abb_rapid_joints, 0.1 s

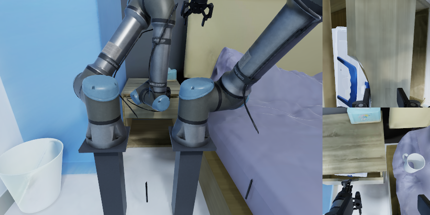R joints -73 -54 -110 -77 84 16, 379 -224 426, 50 2 -87, -1 -100 -3, 87. L joints 34 -50 144 -210 -55 41, 478 -29 -56, 66 1 -75, -75 -1 -66, 40. Camera -563 -1 375, 91 -7 -40, -6 -100 3
T_ROB_R: MoveAbsJ [-73.3,-54.5,-110.2,-77.4,83.7,15.8], vmax, fine, tool0;
T_ROB_R: g_MoveTo 87.0;
T_ROB_L: MoveAbsJ [33.9,-49.8,144.1,-209.8,-54.8,41.1], vmax, fine, tool0;
T_ROB_L: g_MoveTo 40.1;

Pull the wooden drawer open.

T_ROB_R: g_MoveTo 83.6;
T_ROB_L: MoveAbsJ [29.4,-59.3,150.0,-197.6,-60.0,33.3], vmax, fine, tool0;
T_ROB_L: g_MoveTo 39.5;
